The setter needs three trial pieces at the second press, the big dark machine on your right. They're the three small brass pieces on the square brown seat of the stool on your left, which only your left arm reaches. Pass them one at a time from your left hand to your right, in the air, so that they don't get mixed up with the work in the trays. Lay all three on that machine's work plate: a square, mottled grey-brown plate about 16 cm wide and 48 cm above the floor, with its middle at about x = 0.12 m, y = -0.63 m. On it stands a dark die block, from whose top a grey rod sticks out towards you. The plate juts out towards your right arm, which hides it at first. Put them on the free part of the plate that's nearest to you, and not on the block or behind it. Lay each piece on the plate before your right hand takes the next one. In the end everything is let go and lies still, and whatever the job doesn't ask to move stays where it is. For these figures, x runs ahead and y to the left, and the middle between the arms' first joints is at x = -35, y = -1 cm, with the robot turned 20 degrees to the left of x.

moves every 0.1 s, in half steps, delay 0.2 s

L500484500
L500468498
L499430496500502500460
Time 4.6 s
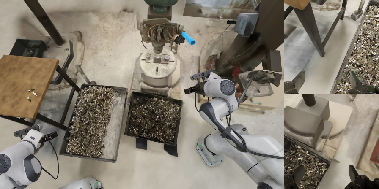C566 R574735365486589544596501528087e637686228 L351735292488588546595497530088e410688152

L499396496498504500460
L495362503491522503460
L494344513485542504460
L480354543477562502473
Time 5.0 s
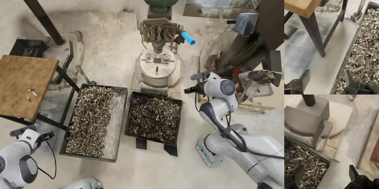C566 R574735365486589544596501528087e637686228 L350724290488588546596498529057e408686154

L466370571474572500485
L448406603469578501500
L439432621467580503500
L435456631468582507500
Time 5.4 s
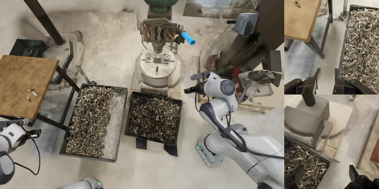C566 R574735365486589544596501528087e637686228 L348704295501591540600500497030e397676163

L435466629470582509500
L436470625472582511500
L441470622473582514500
L443472620477580514500
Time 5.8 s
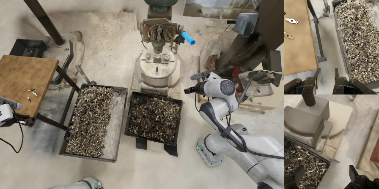C566 R574735365486589544596501528087e637686228 L339701312510597524590501457030e383663189

L445474620479578515500
L446480615483570515500
L447482611485566516500
L450486603491558517500
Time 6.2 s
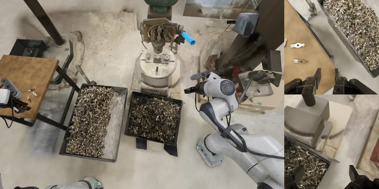C566 R574735365486589544596501528087e637686228 L331699328510599509566500425030e380660218

L453486596493552517500
L455490586497544516500
L457490576500538514500
L461492564502530511500
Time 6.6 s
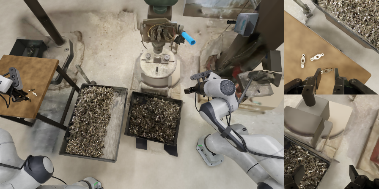C566 R574735365486589544596501528087e637686228 L325700342503600503544502410030e379665240

L466494555503526509500
L472496546501518504500
L477498541502512502500
L482500533500506500500
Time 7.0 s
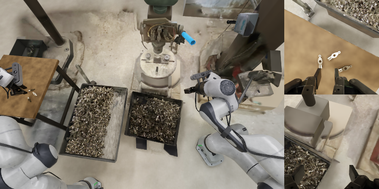C566 R574735365486589544596501528087e637686228 L320701351498600504532504405030e377670250

L487502528
L492500521
L496500513
L499496508
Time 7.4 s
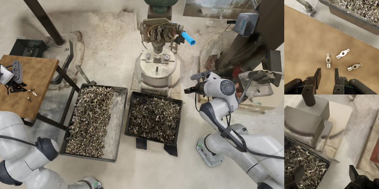C566 R574735365486589544596501528087e637686228 L317702355497600504531504405030e376673255

L501494504
L502492502502504498500
L502492502503504496500
L502492502503504496500
